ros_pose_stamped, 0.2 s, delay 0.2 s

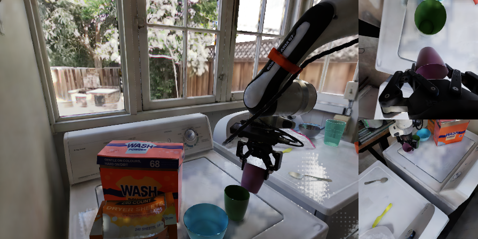R 458 -15 100, -4 8 -100, 93 37 -1, 72. Camera 34 437 465, 88 -36 -30, -38 -93 1
pose: {position: {x: 0.4575, y: -0.0145, z: 0.0999}, orientation: {x: -0.561, y: -0.826, z: -0.020, w: 0.040}}
gripper: {position: 0.0722}

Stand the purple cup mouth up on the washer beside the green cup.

pose: {position: {x: 0.4264, y: -0.0074, z: 0.0960}, orientation: {x: -0.553, y: -0.820, z: 0.084, w: -0.125}}
gripper: {position: 0.0320}
